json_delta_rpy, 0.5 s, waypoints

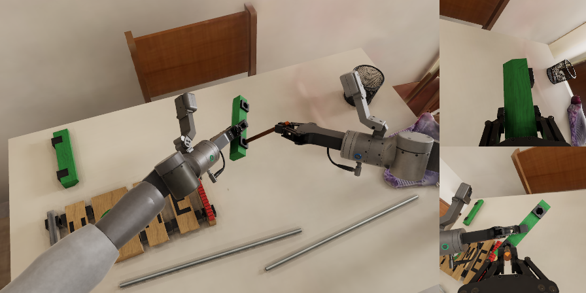R 478 -246 204, 71 64 -30, 46 -74 -50, 9. L 567 -182 116, 56 -71 -43, -28 -65 71, 40. Camera 121 20 811, 50 -18 -85, -33 -94 0

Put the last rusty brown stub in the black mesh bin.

{"right": {"position": {"x": 2.3, "y": -12.7, "z": 8.8}, "rotation": {"roll": -0.9, "pitch": -0.6, "yaw": -0.5}, "grip": 0.00}, "left": {"position": {"x": -1.2, "y": -0.3, "z": 0.0}, "rotation": {"roll": 0.1, "pitch": 0.0, "yaw": -0.1}, "grip": 0.00}}
